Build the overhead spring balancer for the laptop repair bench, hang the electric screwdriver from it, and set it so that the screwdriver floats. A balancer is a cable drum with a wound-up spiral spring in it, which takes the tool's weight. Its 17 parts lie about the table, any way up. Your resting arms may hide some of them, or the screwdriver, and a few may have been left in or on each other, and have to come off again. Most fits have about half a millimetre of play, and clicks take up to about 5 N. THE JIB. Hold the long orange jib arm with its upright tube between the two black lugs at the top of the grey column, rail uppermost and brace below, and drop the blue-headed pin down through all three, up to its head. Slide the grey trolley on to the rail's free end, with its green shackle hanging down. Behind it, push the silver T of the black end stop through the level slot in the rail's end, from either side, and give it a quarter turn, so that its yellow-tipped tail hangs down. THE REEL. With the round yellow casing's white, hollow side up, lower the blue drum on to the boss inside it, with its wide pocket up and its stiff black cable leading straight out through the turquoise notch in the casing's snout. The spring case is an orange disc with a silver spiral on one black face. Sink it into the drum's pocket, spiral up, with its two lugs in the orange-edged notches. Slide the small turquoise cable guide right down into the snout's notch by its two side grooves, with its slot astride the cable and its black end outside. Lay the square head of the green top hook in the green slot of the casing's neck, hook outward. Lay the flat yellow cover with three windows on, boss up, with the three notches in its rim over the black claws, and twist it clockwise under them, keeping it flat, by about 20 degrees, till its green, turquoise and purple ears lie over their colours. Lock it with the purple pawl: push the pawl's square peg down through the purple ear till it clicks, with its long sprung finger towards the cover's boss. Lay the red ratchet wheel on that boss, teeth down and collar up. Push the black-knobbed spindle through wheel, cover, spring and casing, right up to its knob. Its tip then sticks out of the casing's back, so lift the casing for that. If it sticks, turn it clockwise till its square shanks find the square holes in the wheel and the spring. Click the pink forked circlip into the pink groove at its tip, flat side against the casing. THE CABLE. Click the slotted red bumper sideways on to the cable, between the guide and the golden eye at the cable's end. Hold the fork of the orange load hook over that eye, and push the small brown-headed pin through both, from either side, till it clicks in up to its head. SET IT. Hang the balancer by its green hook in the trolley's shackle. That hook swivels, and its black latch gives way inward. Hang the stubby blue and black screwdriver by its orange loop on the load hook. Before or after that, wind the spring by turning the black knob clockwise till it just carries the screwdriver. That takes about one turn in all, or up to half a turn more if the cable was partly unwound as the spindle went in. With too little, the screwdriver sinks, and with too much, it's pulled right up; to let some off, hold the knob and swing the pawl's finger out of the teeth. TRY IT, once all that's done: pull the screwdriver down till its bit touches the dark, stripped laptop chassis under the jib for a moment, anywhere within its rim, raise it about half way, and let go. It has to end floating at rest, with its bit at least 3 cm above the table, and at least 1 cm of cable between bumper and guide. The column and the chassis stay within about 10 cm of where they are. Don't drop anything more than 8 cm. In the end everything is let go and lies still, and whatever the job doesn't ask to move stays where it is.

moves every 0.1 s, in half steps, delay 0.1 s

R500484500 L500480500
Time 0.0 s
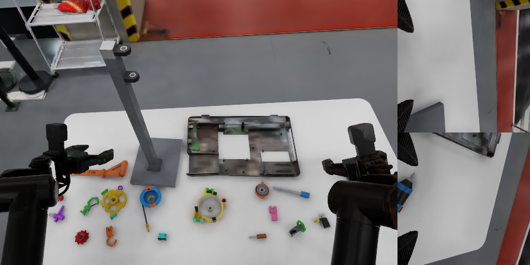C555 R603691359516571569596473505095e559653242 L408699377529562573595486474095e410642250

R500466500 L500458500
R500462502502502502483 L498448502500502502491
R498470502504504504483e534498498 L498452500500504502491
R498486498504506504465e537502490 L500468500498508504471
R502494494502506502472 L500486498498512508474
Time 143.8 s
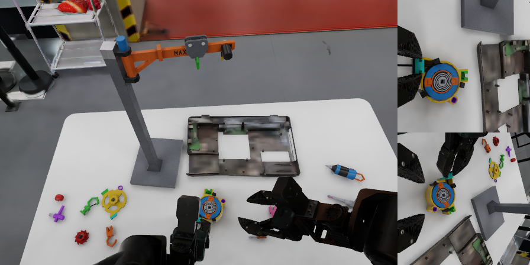C555 R519681313436567537551501586051e622611237 L488700313508579561599500487023e404642243

L502510496498496500490
L500512494
L500508496500498500514
L500506496500498500509
L498506496500500500507
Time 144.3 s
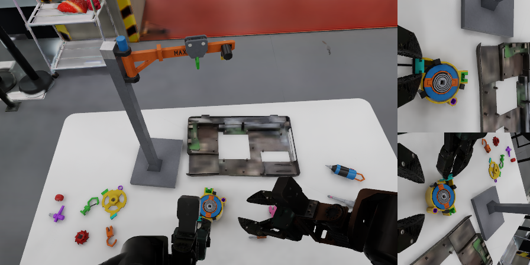C555 R519681313436567537551501586051e622611237 L488701313507579561599499489027e405642243

L498504496
L498504496
hold
hold
L500494500
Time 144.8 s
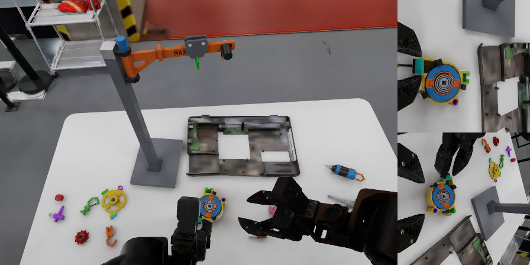C555 R519681313436567537551501586051e622611237 L488701312507579561599500489031e405642242

L500486500
L500480500
L500474504
L500484504
L500492506
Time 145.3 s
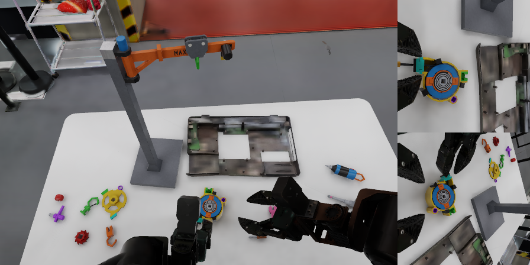C555 R519681313436567537551501586051e622611237 L488698312507579561599499489031e404642243

L498498504
L498498504
L498498504
L498498504
hold
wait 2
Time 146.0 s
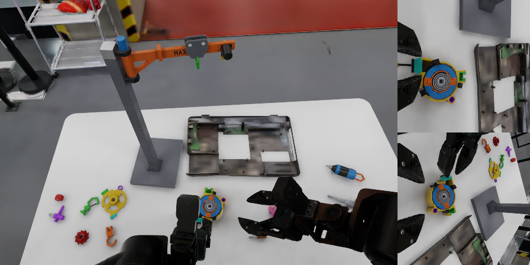C555 R519681313436567537551501586051e622611237 L488697312507579561599499489031e404642243

hold
L500480500
L500462500
L484456505498502502500
L466462506494504504500
L441478513494506504500
L431494515492508504500
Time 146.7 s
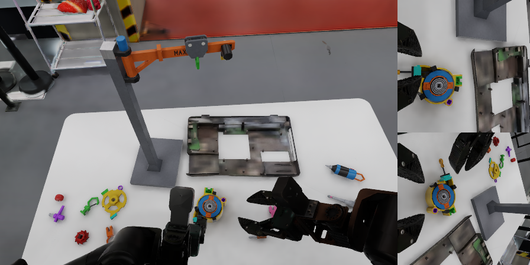C555 R519681313436567537551501586051e622611237 L484690312508581558599500486031e400637245

L427502513492508508500
L429502515492508506500
L427504515490508506500
L421506516492506508500
L423504514492508506500
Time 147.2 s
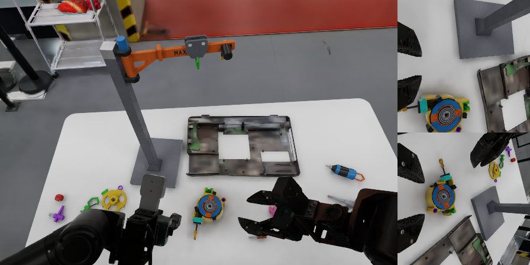C555 R519681313436567537551501586051e622611237 L466691315509587549597503477031e388626245

L423506512490508506500
L421504516492508506500
L425506514490508506500
L421506514490508506500
L425504514492508504500
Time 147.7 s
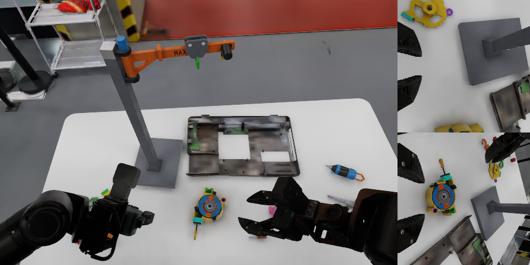C555 R519681313436567537551501586051e622611237 L448693317510591539595504468031e381615244

L421506516492508506500
L423506514490508506500
L423504516492508506500
L423504516492508506500
L423506514490508506500
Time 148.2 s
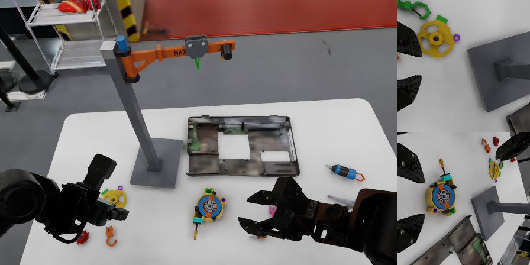C555 R519681313436567537551501586051e622611237 L429695319510595530591503459031e378609244

L425506514490508504500
L425506512492510504500
L429506511492508506500
L440506507492506506500
L456506508494506502500
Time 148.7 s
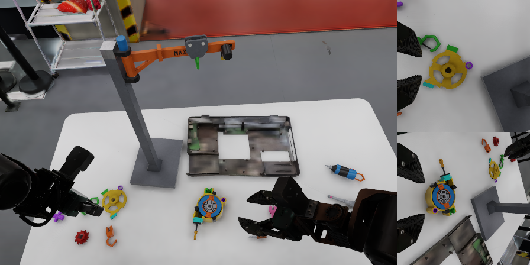C555 R519681313436567537551501586051e622611237 L411697322509598520587502451031e378605246

L476504505
L476504503498502502500
L476504501496504502500
L474504503
L480504503498502502500
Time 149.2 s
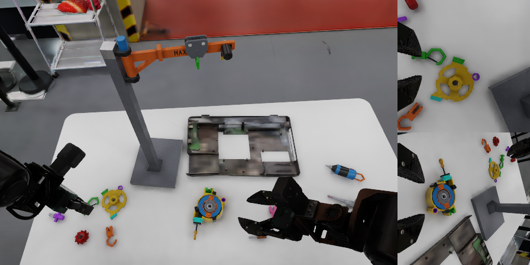C555 R519681313436567537551501586051e622611237 L404697323509598516586500448031e378603247

L482504501
L484502503498502502500
L484502501
L486504503498504502500
L490504502e500488506
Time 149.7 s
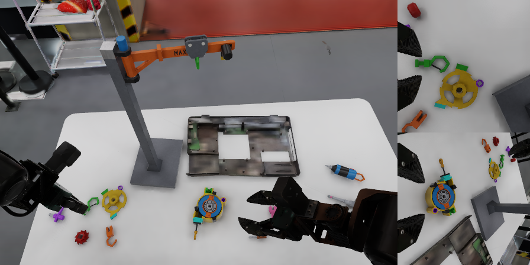C555 R519681313436567537551501586051e622611237 L400698323509599514585500447031e378602247

L496502502e498488504
hold
hold
hold
hold
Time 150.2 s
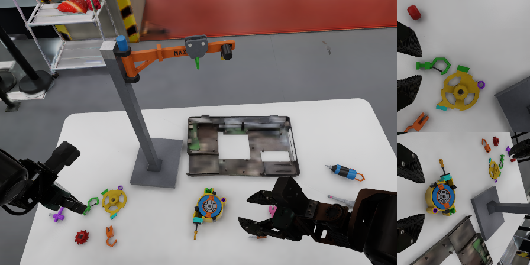C555 R519681313436567537551501586051e622611237 L400698324509599514584500446031e378601248

L500518502500498498500
L502530502
L504530496
L504524498
L502522502502500500500
L502522498
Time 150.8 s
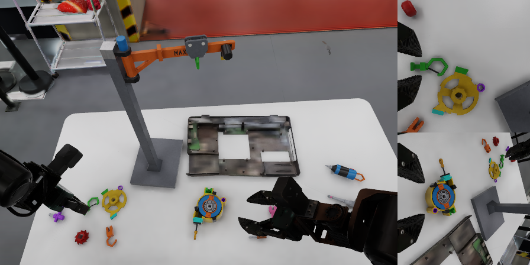C555 R519681313436567537551501586051e622611237 L400703325509598515585500447031e378603249

L504520496
L504518500
L502514498
L500514498498500498500
L502516500
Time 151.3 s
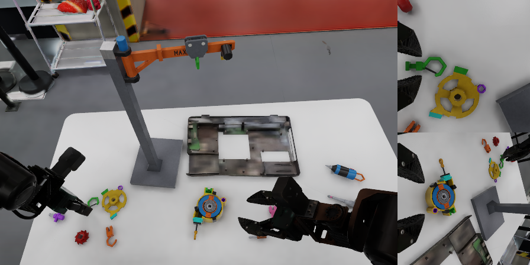C555 R519681313436567537551501586051e622611237 L400706325510598515585500447031e379604249

L502512498
L502508496500500500469
L500504498500500500469
L502502496500500500477
L502500498500502500486
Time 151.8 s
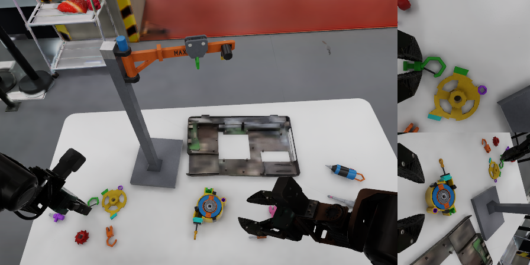C555 R519681313436567537551501586051e622611237 L400708325510598515585499447015e379605249

L502500498500502500486
L500502500500500500486
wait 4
L502480500
L502460500
L510442508
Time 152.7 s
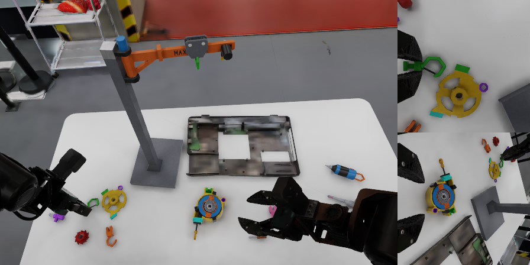C555 R519681313436567537551501586051e622611237 L401706324511598514585498447015e379605249

L522438511502496500490
L547458514504494500490
L565476517504492500490
L574488511502492498490
L572490511502492498490
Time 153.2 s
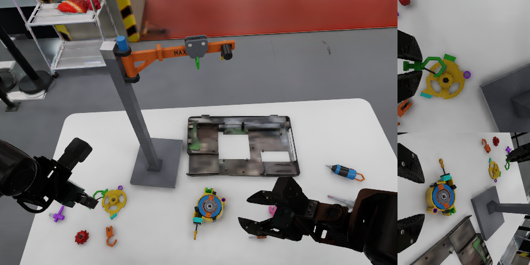C555 R519681313436567537551501586051e622611237 L411697326509598516587500451015e381604252

L570494511502490498490
L574494511502490498490
L548496506500494498490e513498521
L550496506500494498490e513492521
L551494512502492502490
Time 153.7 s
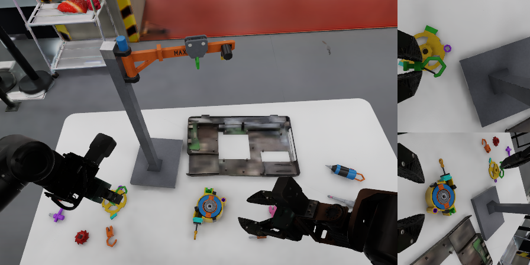C555 R519681313436567537551501586051e622611237 L427695328509598518591500458015e386609258

L574494511502492498490
L548496508502494500490
L548498506500494500490
L558498509500492500490
L576496510502492498490
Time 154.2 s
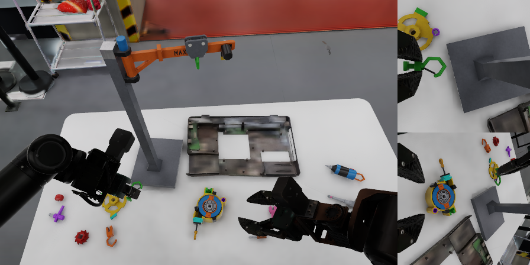C555 R519681313436567537551501586051e622611237 L441694331507598520594501465015e392612263

L548496508502494500490
L550496504502494498490
L560496509502492500490
L576496508500492498490
L550498504
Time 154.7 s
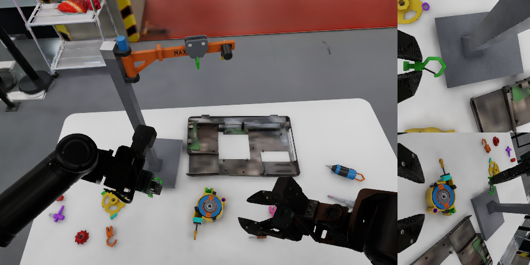C555 R519681313436567537551501586051e622611237 L457693333506597523596501472015e399616267

L546496508502494500490
L557494513504492502490
L578494508502494498490
L548498506
L546498508502494500490
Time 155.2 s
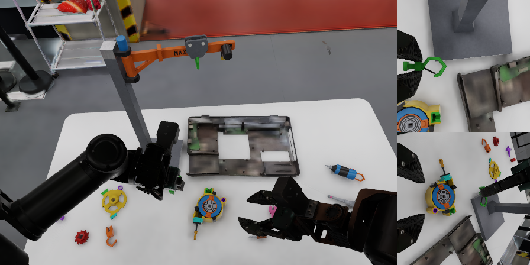C555 R519681313436567537551501586051e622611237 L472692335505597524598500478015e408619272

L558494511502490500490
L578494508502492498490e545496526
L548498506502494500490e527488521
L542498508502496502490
L546502510502494500490
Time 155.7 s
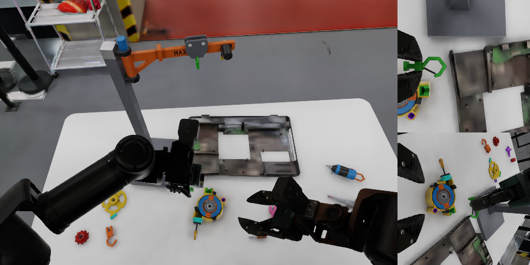C555 R519681313436567537551501586051e622611237 L485692337503596526599500485015e417619276

L552502506502494498490
L536502508
L524504503500498500490e517486513
L512510505e507484512
L504512506502498502490
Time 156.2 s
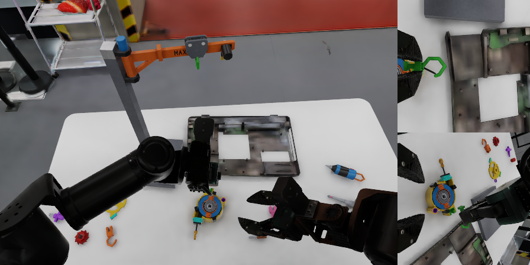C555 R519681313436567537551501586051e622611237 L495693338504596527599499489015e424620279

L504514504
L508512502
L504514502
L504514502e504490506
L504514500e504490506
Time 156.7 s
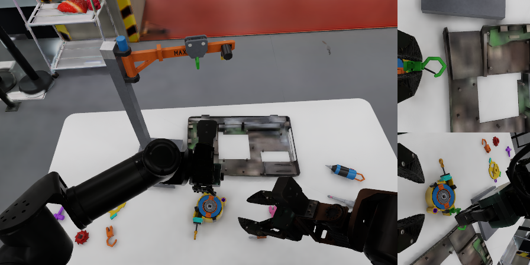C555 R519681313436567537551501586051e622611237 L497696339503596527600499490015e426619280

L500506504
L500500504
L498498504
L500496504
L500496504
L498498504
hold
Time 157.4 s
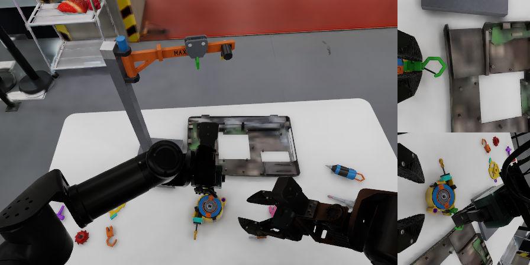C555 R519681313436567537551501586051e622611237 L498698339503596527599500490015e426619280

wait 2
L498502502502498500490
L498506502504496498490
L500512496
L500512496
L502508498
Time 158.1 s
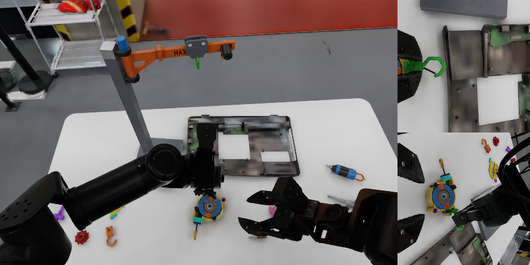C555 R519681313436567537551501586051e622611237 L497699339503596529600499492015e425619280

L500508498
L500508496
L500508496e500492504
L500508498e500490506
L500506500
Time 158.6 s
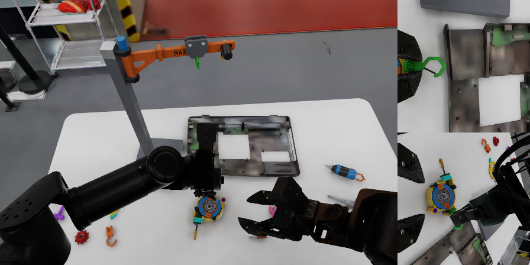C555 R519681313436567537551501586051e622611237 L497700339503596529600499492015e425619280

L500506500
L500508500
L500506500
L502504498
hold
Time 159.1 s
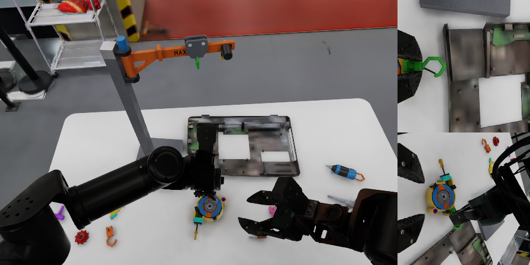C555 R519681313436567537551501586051e622611237 L497701339503596529600499492015e425618280

hold
L502502500
hold
L504502500
L504504500
L502504498
L500504498
L500504498
L500506498
L500504498
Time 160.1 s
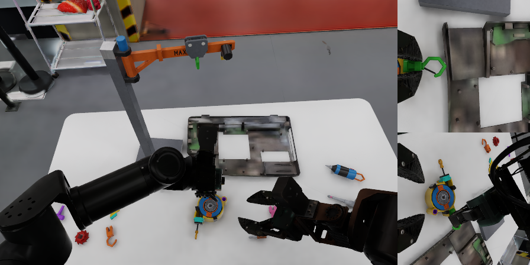C555 R519681313436567537551501586051e622611237 L497702340503596529600499492015e426619280

hold
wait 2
L500502498500502500514
L500502498500502500509
L498502500500500502507
hold
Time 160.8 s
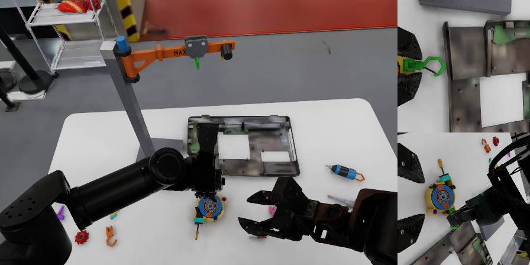C555 R519681313436567537551501586051e622611237 L497702339503596529600500491022e426619280

hold
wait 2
L502492500
L502484500
L502476502
L500472506
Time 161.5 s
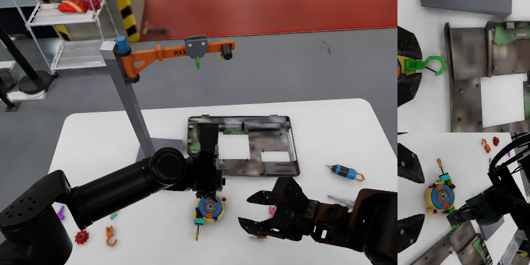C555 R519681313436567537551501586051e622611237 L497701339502596529600500491022e426619280

L498480506
L500490504
L498496504
L500496504
L500496504
L500496502
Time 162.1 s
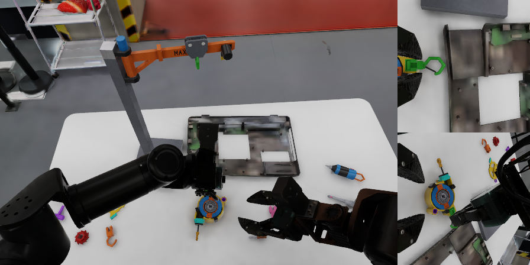C555 R519681313436567537551501586051e622611237 L497699339502596529600500491022e425618280

hold
hold
hold
L500488502500500500512
L500478500500500500512
L500472502500500498521
